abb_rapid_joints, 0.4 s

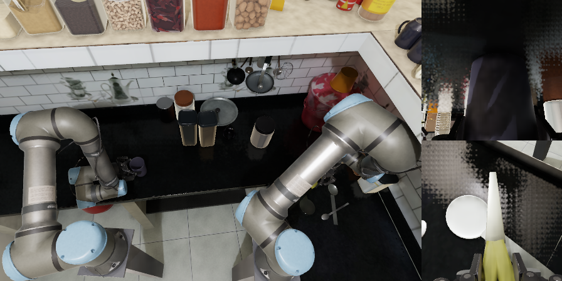R joints 41 -40 100 -121 -97 -183, 389 -606 84, -41 31 -86, 70 71 -7, 37. L joints 106 -13 122 -221 -150 -116, 441 338 70, 43 -76 -48, 87 50 0, 73. Camera -103 -50 1199, 55 0 -84, 4 -100 3
T_ROB_R: MoveAbsJ [40.8,-40.3,100.2,-121.3,-96.8,-182.6], vmax, fine, tool0;
T_ROB_R: g_MoveTo 36.7;
T_ROB_L: MoveAbsJ [106.5,-13.4,122.1,-221.1,-149.8,-116.0], vmax, fine, tool0;
T_ROB_L: g_MoveTo 73.2;

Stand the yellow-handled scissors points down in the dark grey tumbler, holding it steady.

T_ROB_R: MoveAbsJ [63.4,-41.4,103.1,-129.4,-105.3,-179.7], vmax, fine, tool0;
T_ROB_R: g_MoveTo 0.4;
T_ROB_L: g_MoveTo 33.7;
